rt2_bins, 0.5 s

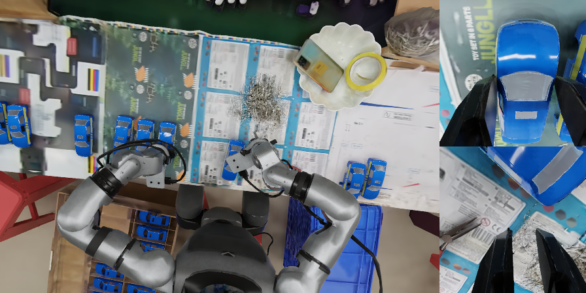R 239 -67 35, -3 0 -100, 81 59 -3, 19. L 193 195 28, -2 0 -100, 0 100 0, 48. Camera 363 53 804, -18 -2 -98, 12 -99 0

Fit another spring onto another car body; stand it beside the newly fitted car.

0 127 128 127 128 129 129 192 129 127 128 128 128 128 244
